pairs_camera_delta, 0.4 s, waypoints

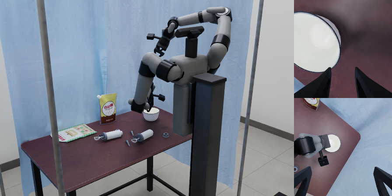R 69 -276 1990, -35 65 68, 28 -62 74, 89. L 9 74 2131, 0 86 51, -2 51 -86, 34. Camera 907, 0 -94 -34

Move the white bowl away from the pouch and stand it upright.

L: position x=+12 y=+1 z=+9 rotation rx=+0.2 ry=-0.1 rz=-0.6 grip=+1
